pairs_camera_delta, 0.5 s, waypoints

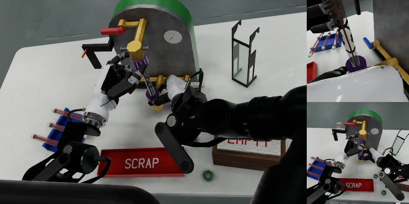R 4 -14 797, -73 3 68, 49 -67 55, 37, tips -42 121 189, -44 176 205, -49 122 151, -69 128 142, -89 134 133. L -33 -95 677, 71 -66 -25, -39 -67 63, 36, tips 37 93 198, 40 163 210, 44 111 154, 66 116 149, 87 119 142. Camera 714, -22 -54 -81

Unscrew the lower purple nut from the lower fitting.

R: position x=-3 y=-1 z=+0 rotation rx=-3.1 ry=-8.5 rz=-12.3 grip=-14 thumb thumb_x=+0 thumb_y=-1 thumb_z=+0 | L: position x=-1 y=+0 z=+1 rotation rx=+3.5 ry=+8.9 rz=+13.0 grip=-15 thumb thumb_x=+0 thumb_y=+0 thumb_z=+0 index index_x=+0 index_y=+0 index_z=+0
